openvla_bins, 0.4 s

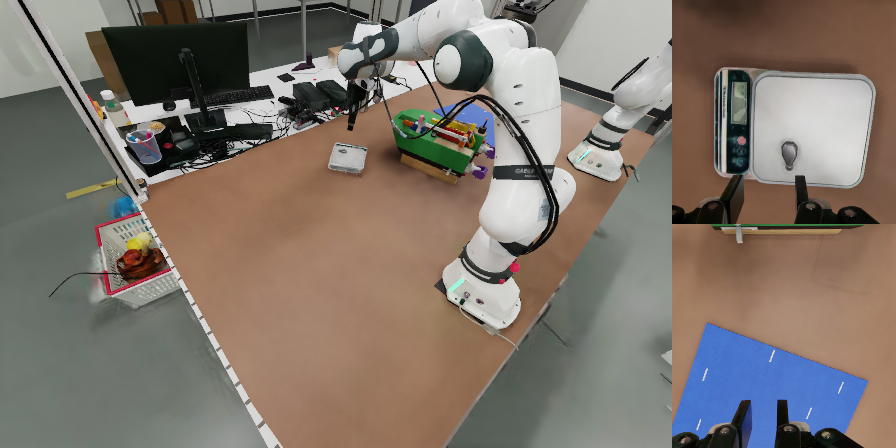R 707 -721 1223, -10 65 75, -81 -49 32, 22. L 60 -401 1167, -11 65 75, -12 74 -66, 40. Camera 752, 7 -67 -74

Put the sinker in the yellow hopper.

128 128 128 128 128 128 63 121 139 132 127 126 123 114
